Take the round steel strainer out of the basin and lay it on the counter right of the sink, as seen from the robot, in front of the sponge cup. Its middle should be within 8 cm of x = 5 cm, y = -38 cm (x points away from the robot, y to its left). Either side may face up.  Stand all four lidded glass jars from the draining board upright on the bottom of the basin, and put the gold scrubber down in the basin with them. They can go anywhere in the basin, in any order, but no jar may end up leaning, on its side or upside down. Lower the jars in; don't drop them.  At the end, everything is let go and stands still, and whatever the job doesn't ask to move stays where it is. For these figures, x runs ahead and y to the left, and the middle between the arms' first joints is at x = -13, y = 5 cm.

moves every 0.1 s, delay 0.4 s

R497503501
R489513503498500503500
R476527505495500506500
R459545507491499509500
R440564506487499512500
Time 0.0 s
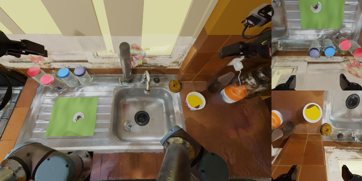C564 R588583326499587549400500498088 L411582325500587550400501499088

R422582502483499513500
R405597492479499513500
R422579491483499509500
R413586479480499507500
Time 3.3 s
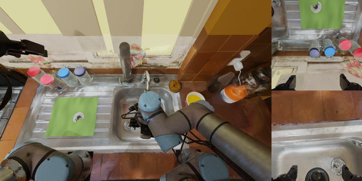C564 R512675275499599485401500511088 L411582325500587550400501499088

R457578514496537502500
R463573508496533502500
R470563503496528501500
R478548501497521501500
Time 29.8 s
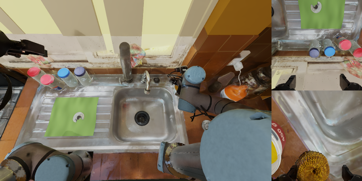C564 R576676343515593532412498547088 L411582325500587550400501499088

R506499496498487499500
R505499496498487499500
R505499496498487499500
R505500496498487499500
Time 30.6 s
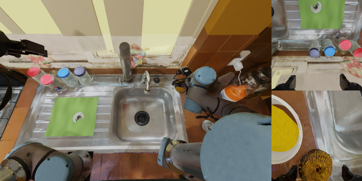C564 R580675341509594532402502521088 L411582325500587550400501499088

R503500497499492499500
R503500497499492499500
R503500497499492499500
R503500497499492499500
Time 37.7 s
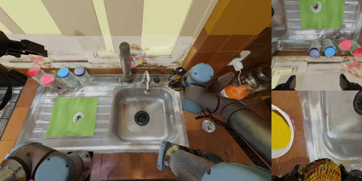C564 R568667337507595530401504512077 L411582325500587550400501499088

R486488493500505500490
R493494496
R497497498
R499498499
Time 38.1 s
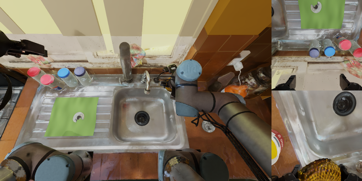C564 R555657331511595528404503528077 L411582325500587550400501499088

hold
hold
hold
R500504501
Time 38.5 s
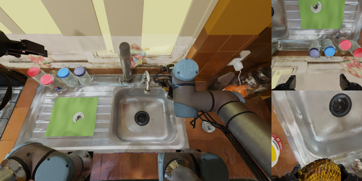C564 R552655329512595527405503531077 L411582325500587550400501499088

R498513502500502500490
R496528503500506501490
R493546503499510502490
R490563501499514502490
R488579497498518502490
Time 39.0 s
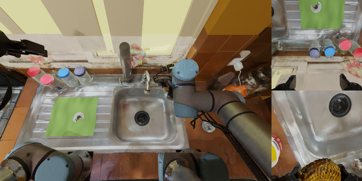C564 R552655329512595527405503532077 L411582325500587550400501499088

R486591489498521502490
R485600480498524502490
R485604469499526502490
R486604457499527501490
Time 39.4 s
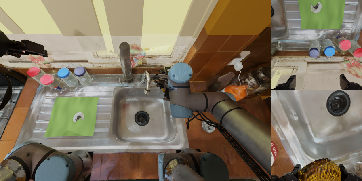C564 R551662330513596527407502537077 L411582325500587550400501499088

R488600447500527501490
R491593439500527500490
R495582434501526500490
R498570433501525500490
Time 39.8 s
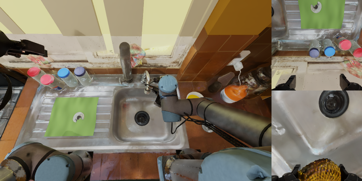C564 R547687327516596522417501555077 L411582325500587550400501499088

R501558436501523499490
R503545442501520499490
R504534451501516499490
R504523463501512499490
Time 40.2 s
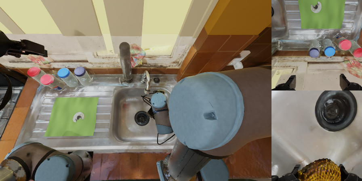C564 R545710314520596518431501572077 L411582325500587550400501499088

R503514475501507499490
R502508485501504500490
R501504492
R501502496
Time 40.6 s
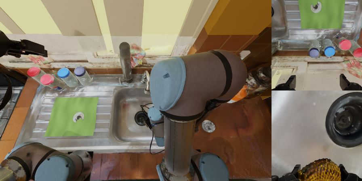C564 R545722300524596515445501583077 L411582325500587550400501499088

R500501497
R500501498
hold
hold
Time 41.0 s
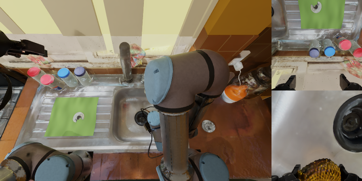C564 R545724295525596515448500586077 L411582325500587550400501499088

R500501500
R500502500
R500503500
R500503501
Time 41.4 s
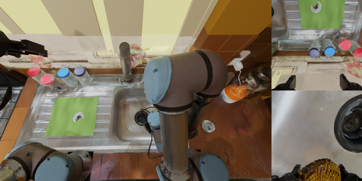C564 R546724295525596515449500586077 L411582325500587550400501499088

R500504501
R500504501
R500504501
R500504501
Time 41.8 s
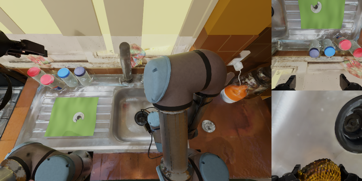C564 R546725295525596515449500586077 L411582325500587550400501499088

R500504501
R500504501
R500503501
R500502502
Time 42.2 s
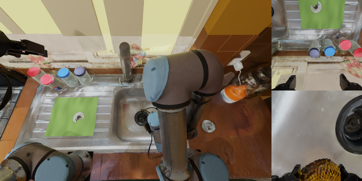C564 R546726294525596515449500586077 L411582325500587550400501499088

hold
hold
hold
R500500501500500500514
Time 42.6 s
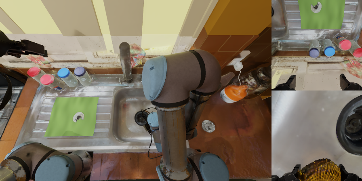C564 R546727294525596515449500586077 L411582325500587550400501499088

R500499500500500500511
R500499500500500500511
R500499499500500500511
hold
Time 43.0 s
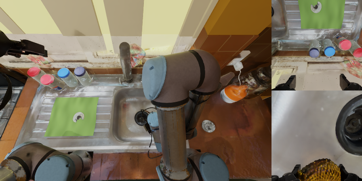C564 R546727295525596515449500586077 L411582325500587550400501499088

hold
hold
hold
hold
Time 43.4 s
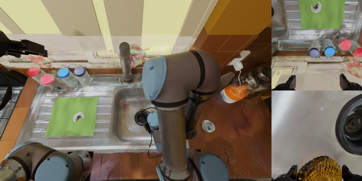C564 R546727295525596515449500586088 L411582325500587550400501499088

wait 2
R498497500
R496494498
R493487496
R491482494
R492469495
R495458496
R501442502499500501500
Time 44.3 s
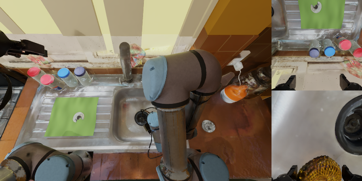C564 R545726295524596515449499586088 L411582325500587550400501499088

R508429508498500502500
R516422515497500504500
R522417520496500505500
R526416525496500506500
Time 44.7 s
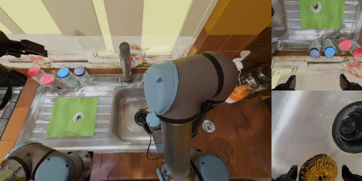C564 R543719294524596515449499586088 L411582325500587550400501499088

R521435519497500505500
R523435521496500505500
R524433522496500506500
R526427525496500507500
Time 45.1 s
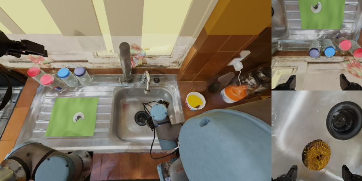C564 R546702297522597513449500586088 L411582325500587550400501499088

R529421528496500507500
R523437521497500506500
R523435522497500506500
R524433523496500506500
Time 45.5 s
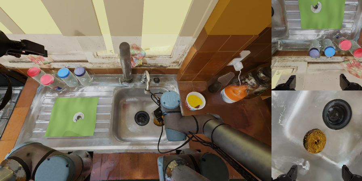C564 R552685303517598510449500586088 L411582325500587550400501499088

R526427526496500507500
R525429525496500506500
R524433523496500506500
R517451517497500504500
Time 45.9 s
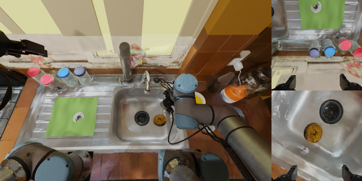C564 R557669309512599507449500586088 L411582325500587550400501499088

R512468511498500503500
R507482506
R504491503
R502496501
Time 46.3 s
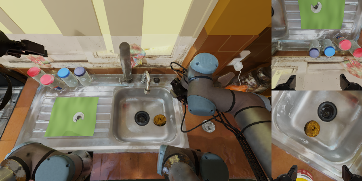C564 R563652315507600504449500586088 L411582325500587550400501499088

R501498501
hold
hold
hold
